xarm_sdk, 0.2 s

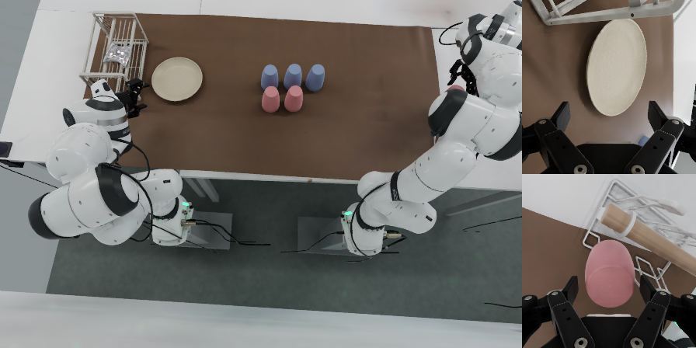R 477 -721 145, -23 2 -97, -91 -35 20, 77. L 407 500 125, 67 -35 -65, 58 -29 76, 87. Camera -222 12 1168, 30 1 -95, 5 -100 0
right.set_servo_cartesian([476.9, -721.3, 145.1, 168.1, 5.8, -70.2])
right.set_gripper_position(751)
left.set_servo_cartesian([407.5, 500.2, 124.8, 130.8, 0.2, 63.0])
left.set_gripper_position(845)

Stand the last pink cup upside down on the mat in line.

right.set_servo_cartesian([476.6, -721.1, 144.9, 168.1, 5.8, -70.1])
right.set_gripper_position(753)
left.set_servo_cartesian([407.5, 500.1, 124.8, 130.8, 0.2, 62.9])
left.set_gripper_position(850)
